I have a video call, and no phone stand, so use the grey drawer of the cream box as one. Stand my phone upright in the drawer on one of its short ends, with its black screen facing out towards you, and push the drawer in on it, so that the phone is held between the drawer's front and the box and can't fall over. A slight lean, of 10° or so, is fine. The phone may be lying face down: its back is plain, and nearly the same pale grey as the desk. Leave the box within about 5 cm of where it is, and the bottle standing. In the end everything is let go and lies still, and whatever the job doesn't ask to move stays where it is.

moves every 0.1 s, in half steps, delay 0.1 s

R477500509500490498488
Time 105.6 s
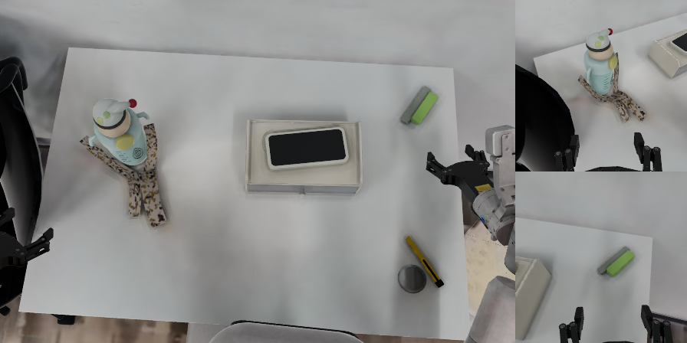C573 R597739336482558580598502521070e586731216 L409712295538558572589498455070e405677171

R453500519498480498488
R422498533496466496472
R405496544496458494478
R399494548498454494468
R401492548498456494478
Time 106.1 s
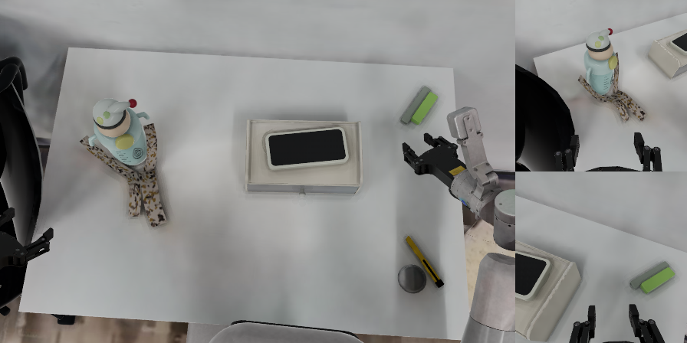C573 R579739343463561570589501546037e593729224 L409712295538558572589498455070e405677171

R403492548498456494475
R401490550498456494485
R405490550498458494485
R407488548498458494492
R423490543498466496500e510448588
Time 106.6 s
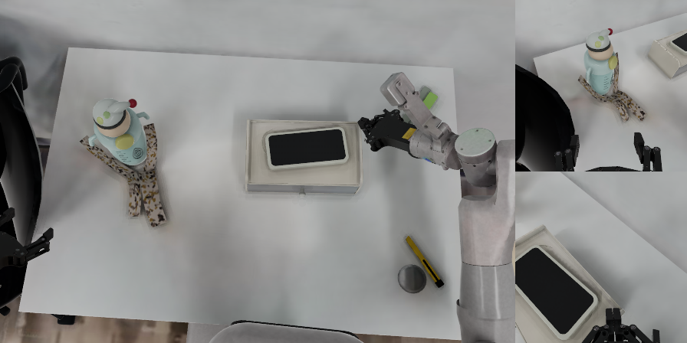C573 R553740353441565548564500577000e598721246 L409712295538558572589498455070e405677171

R436488536500472496500e509448574
R468494526500482494500
R475492518500488498500
R485494509
R492498503e506490506
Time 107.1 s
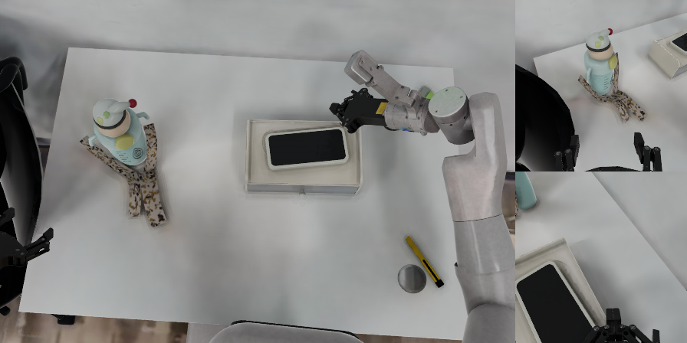C573 R541738359435567536548500588000e598712260 L409712295538558572589498455070e405677171

Re510494501
R504502500
hold
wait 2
R504526500
R506552500
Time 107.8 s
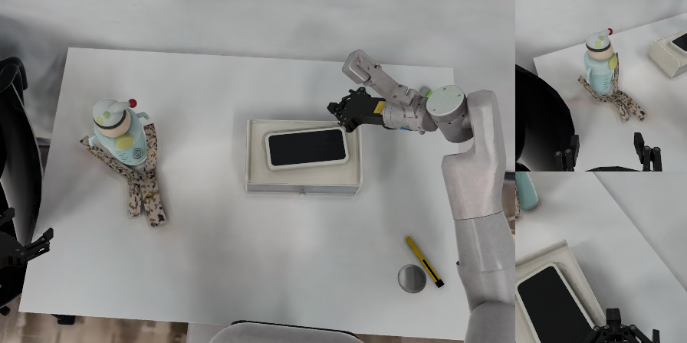C573 R540739360435567536547499588000e599712260 L409712295538558572589498455070e405677171

R504562496
R498554494
R497532486e513502487
R499514478e521498483
R510506467
